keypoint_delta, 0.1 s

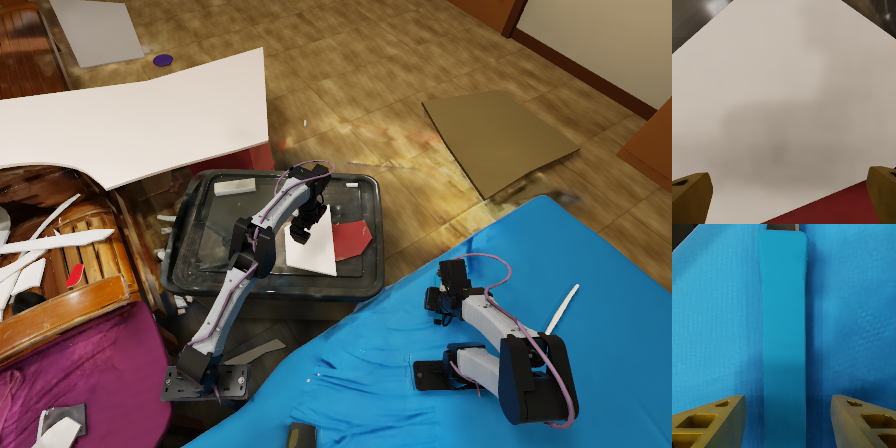R 323 956 370, 8 93 35, 98 -1 -19, 44. L -63 951 610, 0 100 -1, 43 1 91, 80. Camera 1471, 2 83 55, 100 -2 0

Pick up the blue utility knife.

R503507503494499503503501500 L500500500498500496502500504
